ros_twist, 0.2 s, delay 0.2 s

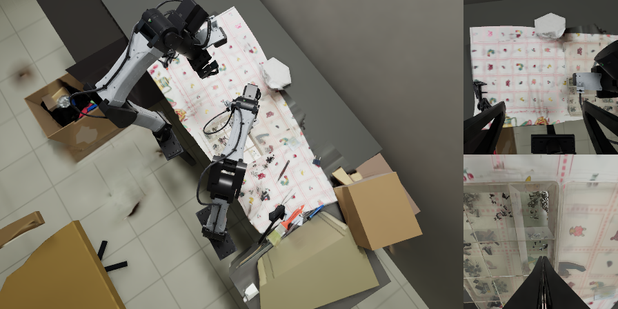R 303 77 59, 2 3 -100, 100 3 2, 2. L 274 276 304, 45 0 -89, -1 -100 -1, 98. Camera 119 -153 1016, 9 16 -98, 87 -50 0

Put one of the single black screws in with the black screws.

right_twist: {linear: {x: -0.003, y: -0.002, z: -0.005}, angular: {x: -0.03, y: 0.02, z: 0.00}}
right_gripper: {position: 0.000}
left_twist: {linear: {x: 0.000, y: 0.000, z: 0.000}, angular: {x: 0.00, y: 0.00, z: 0.00}}
left_gripper: {position: 0.098}
